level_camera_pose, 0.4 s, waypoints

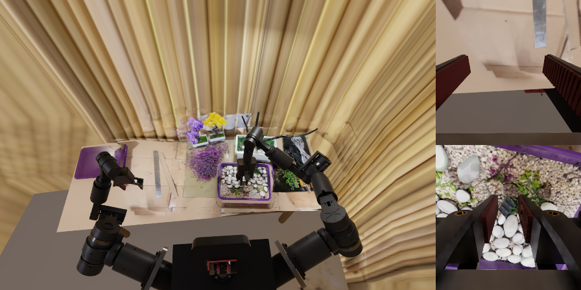R 125 1296 530, -2 99 -14, -99 -4 -16, 26. L -480 1212 470, 3 100 1, 100 -3 4, 86. Camera 1385, -2 85 52, 100 2 0
R531824383498599486401496484026 L380803367503600501600497504086

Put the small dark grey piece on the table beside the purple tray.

R493824377499600495400499504000 L380803367503600502600497504086
